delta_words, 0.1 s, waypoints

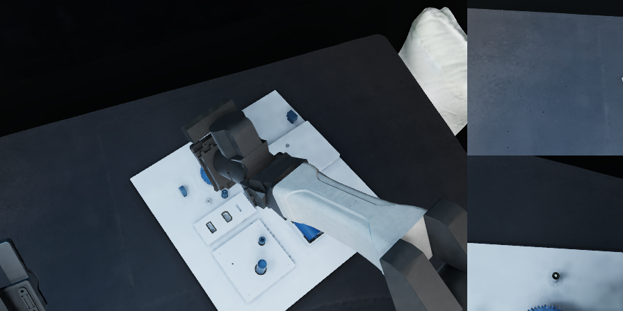R -28 706 337, -47 67 56, 76 0 65, 29. L -293 547 79, -27 69 67, 92 -1 38, 74. Camera 755, 1 89 46, 100 -1 0

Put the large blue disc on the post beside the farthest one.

R left 10 up 10 away 9 tipaway 2 tipleft 1 close 29 L down 1 tipaway 0
